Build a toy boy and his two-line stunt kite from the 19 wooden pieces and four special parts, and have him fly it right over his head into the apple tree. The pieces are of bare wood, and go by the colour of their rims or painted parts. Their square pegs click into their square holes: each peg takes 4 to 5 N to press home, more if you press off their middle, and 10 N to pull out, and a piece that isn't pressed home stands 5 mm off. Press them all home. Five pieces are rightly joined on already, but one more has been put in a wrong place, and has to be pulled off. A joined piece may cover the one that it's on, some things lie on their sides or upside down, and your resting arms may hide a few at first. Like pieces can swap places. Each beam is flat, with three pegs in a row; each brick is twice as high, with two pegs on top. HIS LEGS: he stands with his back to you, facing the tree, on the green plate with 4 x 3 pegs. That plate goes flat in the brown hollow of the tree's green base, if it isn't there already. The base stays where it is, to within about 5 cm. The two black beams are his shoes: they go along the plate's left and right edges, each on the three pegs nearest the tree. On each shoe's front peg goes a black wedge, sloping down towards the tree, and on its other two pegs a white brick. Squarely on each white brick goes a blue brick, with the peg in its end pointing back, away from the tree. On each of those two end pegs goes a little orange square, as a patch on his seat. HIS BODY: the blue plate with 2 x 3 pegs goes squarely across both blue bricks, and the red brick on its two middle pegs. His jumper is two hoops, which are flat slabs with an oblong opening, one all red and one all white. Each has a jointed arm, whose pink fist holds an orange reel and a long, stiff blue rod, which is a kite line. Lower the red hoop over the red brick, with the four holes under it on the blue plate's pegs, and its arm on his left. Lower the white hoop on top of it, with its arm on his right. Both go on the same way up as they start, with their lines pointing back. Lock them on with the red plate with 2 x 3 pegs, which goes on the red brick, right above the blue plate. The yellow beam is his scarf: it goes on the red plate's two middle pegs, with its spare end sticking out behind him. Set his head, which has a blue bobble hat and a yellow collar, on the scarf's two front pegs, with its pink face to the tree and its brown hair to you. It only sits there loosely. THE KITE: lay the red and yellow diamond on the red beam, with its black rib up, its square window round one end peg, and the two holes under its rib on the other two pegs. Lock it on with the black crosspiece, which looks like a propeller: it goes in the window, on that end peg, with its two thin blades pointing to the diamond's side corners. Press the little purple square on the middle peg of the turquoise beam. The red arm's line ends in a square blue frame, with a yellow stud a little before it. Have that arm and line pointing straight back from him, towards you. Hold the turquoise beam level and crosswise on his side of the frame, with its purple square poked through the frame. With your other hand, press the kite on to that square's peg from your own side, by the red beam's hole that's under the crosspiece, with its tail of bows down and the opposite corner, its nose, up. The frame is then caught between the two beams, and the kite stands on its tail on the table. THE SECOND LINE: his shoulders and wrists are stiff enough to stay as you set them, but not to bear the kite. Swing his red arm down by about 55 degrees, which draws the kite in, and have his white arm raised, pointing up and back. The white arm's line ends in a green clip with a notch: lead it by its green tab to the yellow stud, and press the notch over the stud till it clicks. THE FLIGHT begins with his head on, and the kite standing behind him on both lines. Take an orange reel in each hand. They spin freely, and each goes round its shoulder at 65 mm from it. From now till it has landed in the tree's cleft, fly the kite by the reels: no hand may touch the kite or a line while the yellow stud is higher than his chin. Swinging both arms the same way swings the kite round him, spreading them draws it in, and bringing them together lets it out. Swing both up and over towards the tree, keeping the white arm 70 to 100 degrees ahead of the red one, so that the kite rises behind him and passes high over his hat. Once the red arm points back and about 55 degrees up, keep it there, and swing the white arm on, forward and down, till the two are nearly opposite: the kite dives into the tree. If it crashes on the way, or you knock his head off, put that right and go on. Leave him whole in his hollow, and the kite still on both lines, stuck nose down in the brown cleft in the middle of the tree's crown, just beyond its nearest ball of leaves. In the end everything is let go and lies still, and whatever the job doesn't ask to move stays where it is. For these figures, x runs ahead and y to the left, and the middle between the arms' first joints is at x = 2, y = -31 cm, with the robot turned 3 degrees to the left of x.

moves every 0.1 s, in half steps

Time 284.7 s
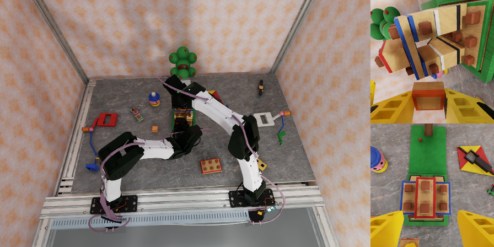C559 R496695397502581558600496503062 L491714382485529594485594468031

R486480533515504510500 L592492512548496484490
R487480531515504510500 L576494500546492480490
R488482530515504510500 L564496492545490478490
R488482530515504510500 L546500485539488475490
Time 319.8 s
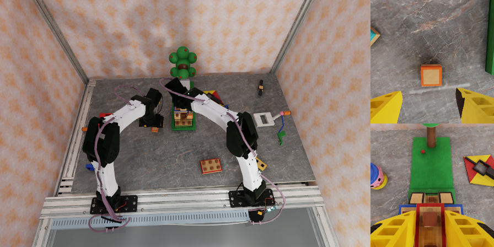C559 R494704407499575566600500501031 L457728383501598518600500493060

R501496503 L499504497
R501496503 L499506497
R501496503 L499504497
R501496503 L499506497
R501496503 L499506497
R499496502 L499504497
R499496502 L499504497
R501496503 L499504497
R499496502 L499504497
R501496503 L499506497
R501496503 L498504499
R499496502 L498504499
R499496502 L498504499
R501496503 L500518500
R499496502 L501532503
R499496502 L500544504
R501496503 L501552503
R501496503 L502554505
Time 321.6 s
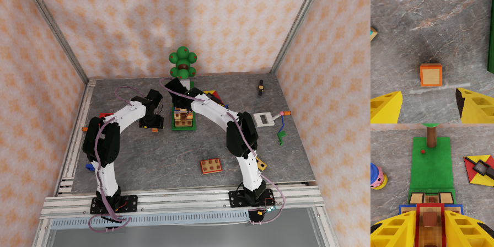C559 R494704407499575566600500501031 L457729382501598518600500493060

R499496502 L503550508
R499496502 L503552508
R501496503 L503556508
R501496503 L502560505
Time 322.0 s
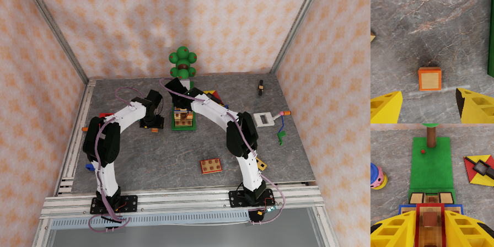C559 R494704407499575566600500501031 L457730383502598520600499493060

R501496503 L502564505
R499496502 L501562503
R501496503 L501556503
R499496502 L501550503
